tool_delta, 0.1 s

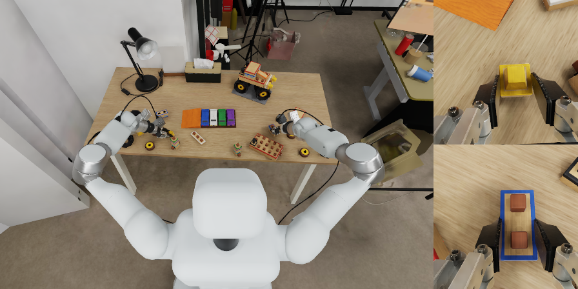R 316 1153 855, -25 80 54, 91 0 41, 31. L -269 1152 827, 52 80 31, 51 0 -86, 31. Camera 1177, 0 84 55, 100 1 0

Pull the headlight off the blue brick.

R500500500500500500487 L496500507500500500488
